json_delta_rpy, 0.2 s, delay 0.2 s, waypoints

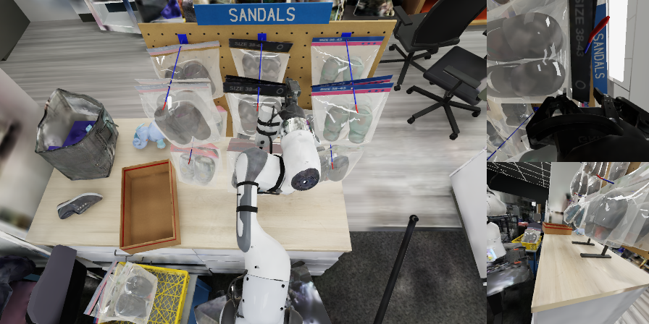R 571 -306 778, 94 -29 -16, 10 -20 97, 67. Camera 10 -1 1447, 48 -12 -87, -35 -94 -6

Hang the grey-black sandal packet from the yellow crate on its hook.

{"arm": {"position": {"x": -29.0, "y": 13.6, "z": -0.4}, "rotation": {"roll": -0.3, "pitch": 0.2, "yaw": 0.2}, "grip": 0.77}}
